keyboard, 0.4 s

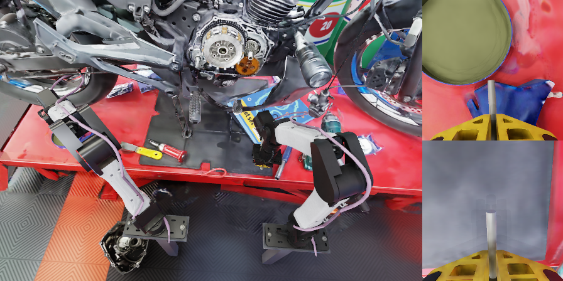R 200 817 434, -1 100 6, 98 2 -18, 4. L -502 767 544, -28 89 35, 73 -4 68, 4. Camera 856, 1 84 55, 100 -1 0

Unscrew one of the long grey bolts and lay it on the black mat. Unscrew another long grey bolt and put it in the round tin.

R> d3 f25 s4 k5 q1 l2 x4 L> a40 f20 w23 i1 q1 l1 x4
